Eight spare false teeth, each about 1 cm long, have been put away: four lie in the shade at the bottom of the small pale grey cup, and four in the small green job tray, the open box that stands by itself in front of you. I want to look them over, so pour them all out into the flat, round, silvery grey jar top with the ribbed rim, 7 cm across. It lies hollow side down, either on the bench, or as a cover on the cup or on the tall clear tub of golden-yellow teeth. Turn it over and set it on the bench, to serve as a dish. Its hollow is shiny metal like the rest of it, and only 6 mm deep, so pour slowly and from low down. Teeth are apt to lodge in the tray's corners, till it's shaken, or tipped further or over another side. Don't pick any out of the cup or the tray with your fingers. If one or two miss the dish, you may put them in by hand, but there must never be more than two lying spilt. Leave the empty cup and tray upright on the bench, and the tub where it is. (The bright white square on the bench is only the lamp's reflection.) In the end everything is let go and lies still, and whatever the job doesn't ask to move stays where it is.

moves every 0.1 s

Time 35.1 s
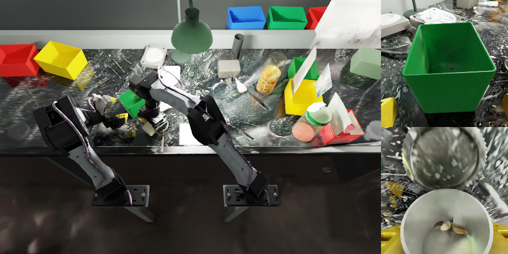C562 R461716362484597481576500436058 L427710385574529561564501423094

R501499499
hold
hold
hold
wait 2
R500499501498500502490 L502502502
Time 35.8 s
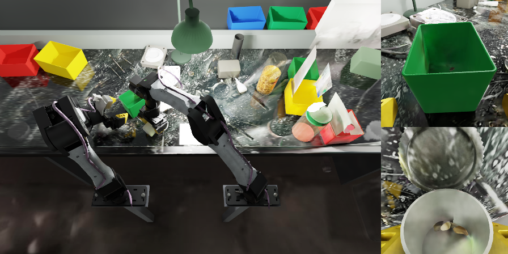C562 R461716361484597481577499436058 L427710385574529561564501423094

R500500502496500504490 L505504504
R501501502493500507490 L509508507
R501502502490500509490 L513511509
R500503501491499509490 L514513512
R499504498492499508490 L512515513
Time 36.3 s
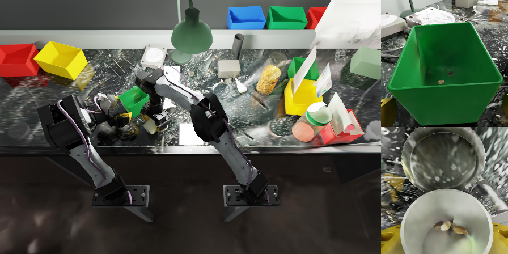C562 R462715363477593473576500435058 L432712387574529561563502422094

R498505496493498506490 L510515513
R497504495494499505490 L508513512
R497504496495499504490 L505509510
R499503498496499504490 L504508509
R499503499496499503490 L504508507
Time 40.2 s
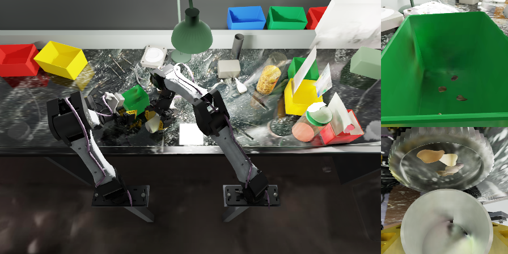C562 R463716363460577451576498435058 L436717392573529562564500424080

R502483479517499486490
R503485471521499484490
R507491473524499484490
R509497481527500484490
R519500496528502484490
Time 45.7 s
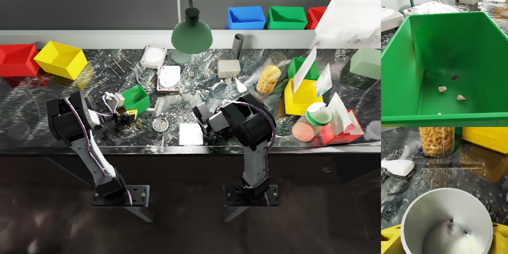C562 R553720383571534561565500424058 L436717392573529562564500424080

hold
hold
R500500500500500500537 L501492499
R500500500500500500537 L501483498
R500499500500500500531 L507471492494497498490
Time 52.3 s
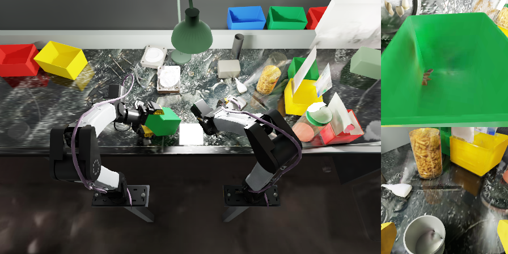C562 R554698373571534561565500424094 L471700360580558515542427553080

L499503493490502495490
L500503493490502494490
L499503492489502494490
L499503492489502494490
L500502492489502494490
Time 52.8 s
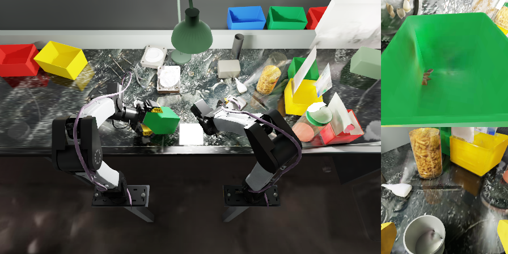C562 R554698373572534561565500424094 L470700362583555512540428557080

L500502492489502494490
L500501491489502494490
L500502491489501494490
L500501491488501494490
L500502491488501493490
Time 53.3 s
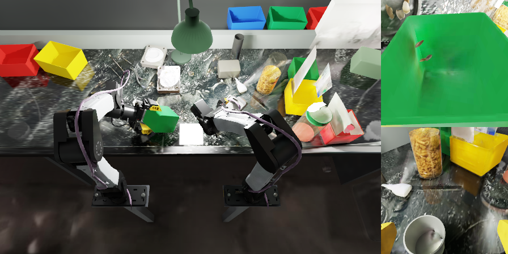C562 R554698373572534561565500424094 L469700363585551509537429560080

L499501492488501493490
L499501491488501493490
L501501490489501494490
L502501489490501495490
L503501488491501496490
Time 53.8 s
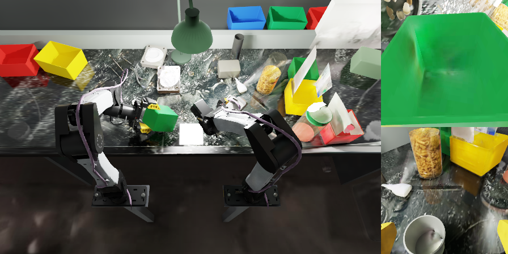C562 R554698373572534561565500424094 L468700364587548506535430562080

L503501488491501497490
L502501489491500497490
L502502489492500497490
L502502490492500498490
L502502492494500498490
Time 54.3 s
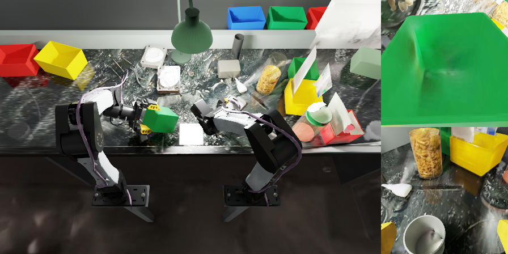C562 R554698373572534561565500424094 L469700363588547504533432565080

L501502494496500499490
L501501496
L500501497
L500502498
L500502498
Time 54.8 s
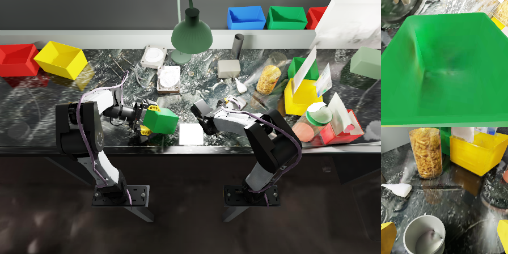C562 R554698373571534561565500424094 L469700362589546503533433567080

L500502498
hold
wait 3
L501493499503500502490
L502487498505500504490
L502481498511501506490
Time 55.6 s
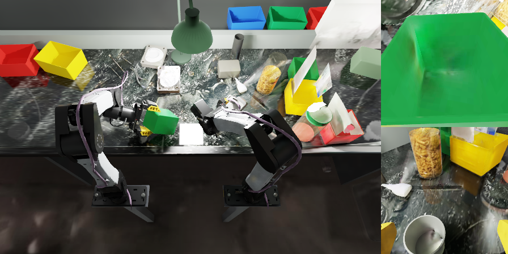C562 R554698373571534561565500424094 L469699361588546504533433566080

L500477499515501509490
L494487504519503511490
L488498509521503512490
L484507515524504512490
L481509517527505513490
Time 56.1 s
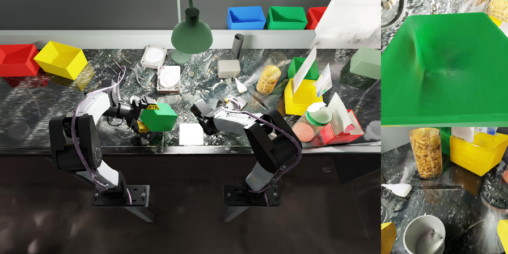C562 R554698373571534561565500424094 L467694362585551511540423550080

L479507519530506513490
L479506520531507513490
L479505521532507513490
L480505521532507513490
L480505521532507513490
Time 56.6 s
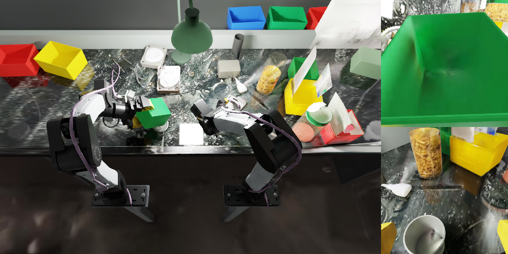C562 R554698373571534561565500424094 L460697367581554522550416522080

L480504522533507514490
L480504523533507514490
L480503524534507514490
L479503524534506514490
L479503525534506514490
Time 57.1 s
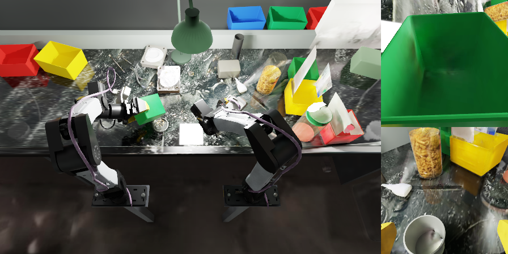C562 R554698373571534561565500424094 L454700372578553534559420491080

L480503525534507514490
L481502526534507514490
L482503526533507514490
L482505525532507513490
L483504525533508512490
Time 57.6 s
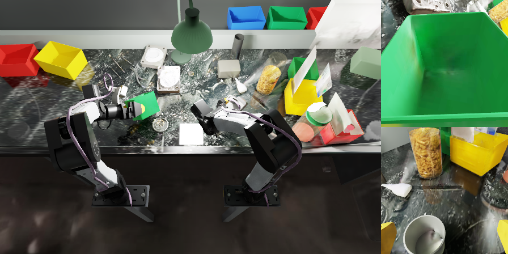C562 R554698373571534561565500424094 L448703378574551545567436463080

L483503526533508512490
L484501526534508512490
L485500525534509512490
L485499525535509512490
L485499525535509512490
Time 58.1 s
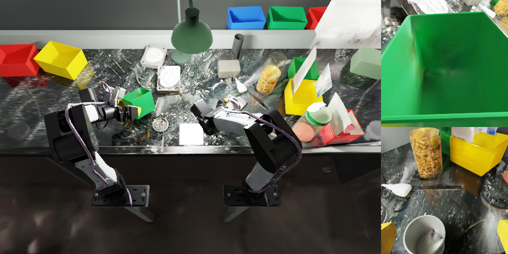C562 R554698373571534561565500424094 L442707384573543553569458440080

L485499524535508512490
L485498523535508512490
L487502522532508511490
L489505520529507510490
L491506517525506509490
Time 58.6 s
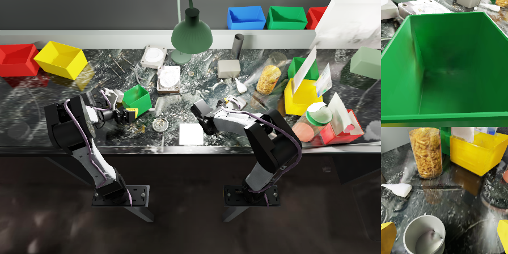C562 R554698373571534561565500424094 L438712389574534559566484426080

L493502514520504508490
L495500511516503506490
L496500509512502505490
L497503508509501503490
L497504507507500503490
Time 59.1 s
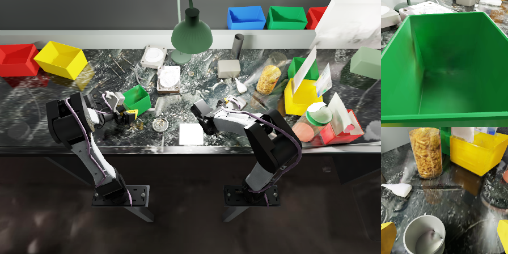C562 R554698373571534561565500424094 L437715390574530560564494423080

L497505506507500503490
L497504506506500502490
L497503506506500502490
L497502505505499502490
L497502505504499503490
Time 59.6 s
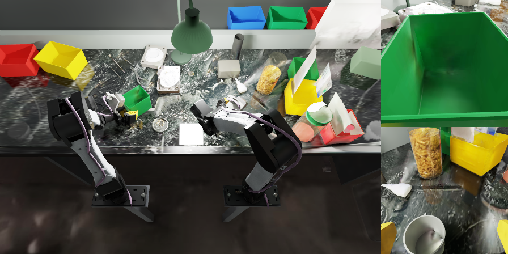C562 R554698373571534561565500424094 L437717391575528560563498422080

L497501505503499502490
L496501505502499502490
L497501505502499502490
L497501505502499502490
L497501505
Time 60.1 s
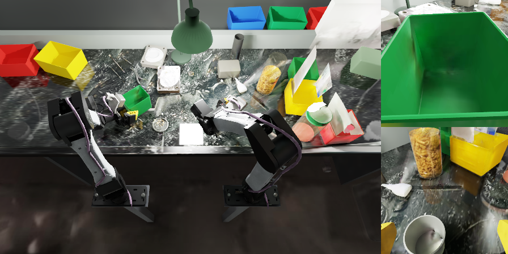C562 R554698373571534561565500424094 L437717391575528560563499422080

L497501504
L497501503
L497501503
L497501503
L498501502
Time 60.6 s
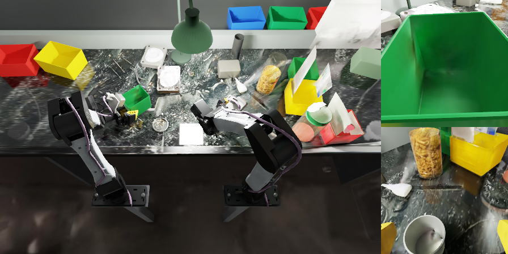C562 R554698373571534561565500424094 L437717392575528561563500422080

hold
hold
hold
L499501501499499501515
L499501500499499501515
L499501500499499501514
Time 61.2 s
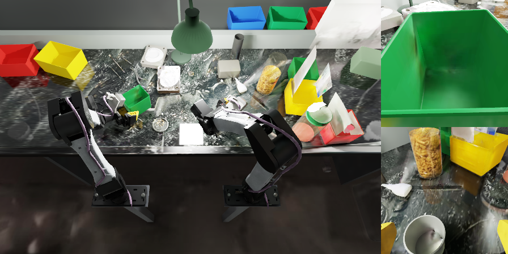C562 R554698373571534561565500424094 L436718392573529562564500423094

hold
L502497499
L502497499
L499494497
L496491495
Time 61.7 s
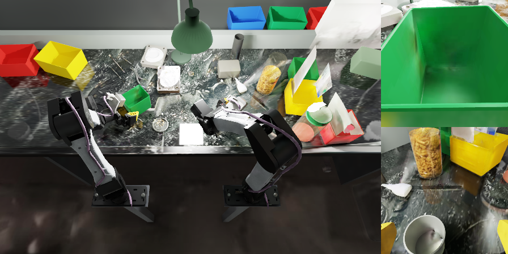C562 R554698373571534561565500424094 L436718392573530562565499424094

L492487492
L490481490503501499500
L489476488503502499500
L490475486503503498500
L489473484503504498500
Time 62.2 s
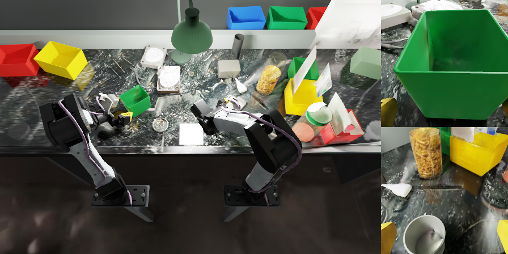C562 R554698373571534561565500424094 L429714389571532563567500426094

L488472481502504497500
L488470480502504497500
L490468479501504496500
L494464478501504496500
L497460476500504495500
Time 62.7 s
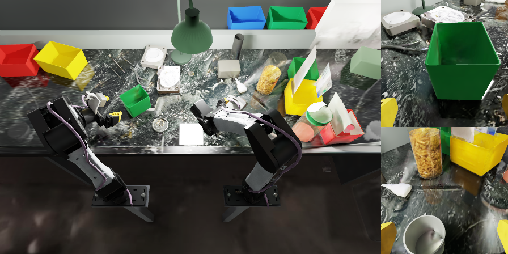C562 R554698373571534561565500424094 L420705384570532564567503425094

L503468481500504495500
L508478486500504494500
L511488490500503494500
L510491493500502494500
L508490496502501495500
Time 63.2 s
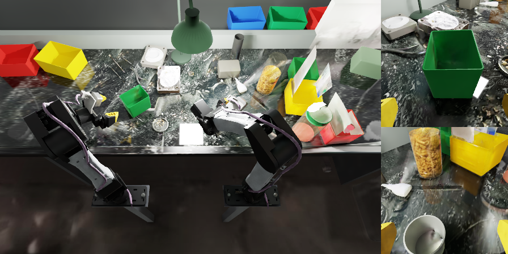C562 R554698373571534561565500424094 L420701381572532562565502424094

L507490497502501495500
L506491497502501496500
L505495497501501497500
L504498497
L503500498
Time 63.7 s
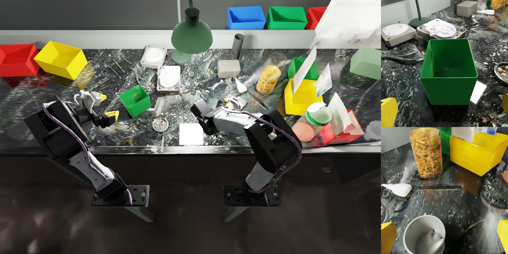C562 R554698373571534561565500424094 L421698380573528562564501423094

hold
hold
hold
hold
hold
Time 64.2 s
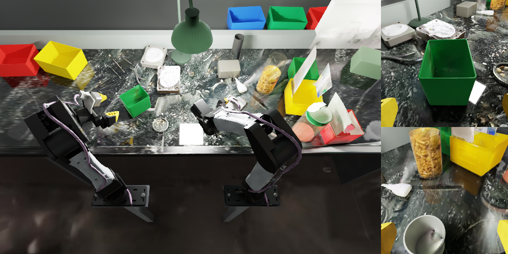C562 R554698373571534561565500424094 L422698380573528562564501423094

hold
hold
hold
hold
hold
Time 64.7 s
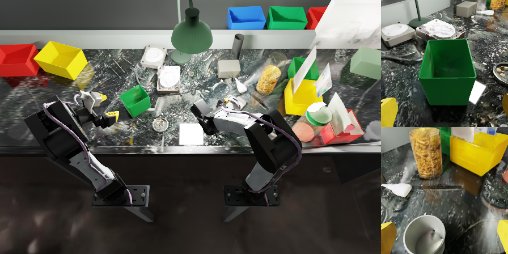C562 R554698373571534561565500424094 L422698380573528562564501423094

hold
hold
hold
hold
hold
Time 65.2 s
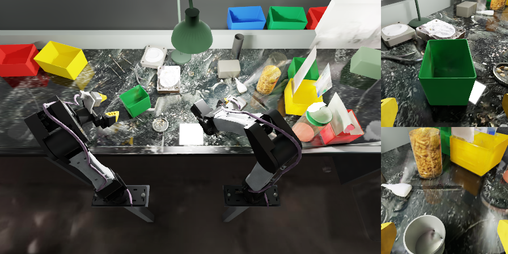C562 R554698373571534561565500424094 L422698380573528562564501423094

done
